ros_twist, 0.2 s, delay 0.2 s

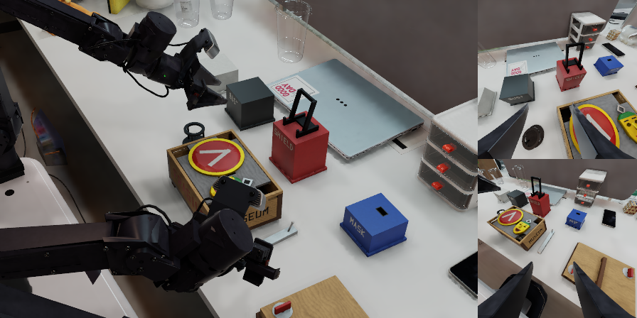R 222 -282 199, 76 37 -53, 43 -90 -1, 59. L 406 96 177, 79 -29 -54, -34 -94 1, 68. Camera -118 -784 890, 41 63 -66, 84 -55 0

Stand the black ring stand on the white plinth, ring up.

right_twist: {linear: {x: 0.000, y: 0.000, z: 0.000}, angular: {x: 0.00, y: 0.00, z: 0.00}}
right_gripper: {position: 0.060}
left_twist: {linear: {x: -0.075, y: 0.144, z: -0.191}, angular: {x: 0.00, y: -0.04, z: -0.25}}
left_gripper: {position: 0.069}
